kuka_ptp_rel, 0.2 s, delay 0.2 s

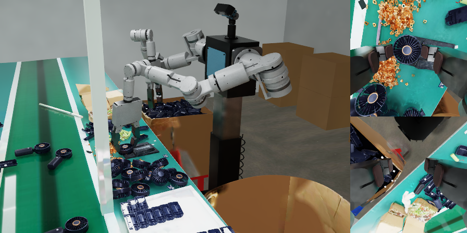R joints 155 -48 -105 -107 89 149 -83, 284 -442 138, -5 5 -100, 72 69 -1, 101. L joints -153 -114 154 -44 -49 84 11, 581 -51 46, 5 -20 -98, -96 -29 0, 77. Camera 949 1736 879, -32 -88 -34, -94 34 0

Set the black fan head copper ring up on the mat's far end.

L: PTP_REL {A1 -0.05, A2 0.03, A3 0.03, A4 -0.03, A5 0.00, A6 0.09, A7 0.06}
L: GRIP(74.4)
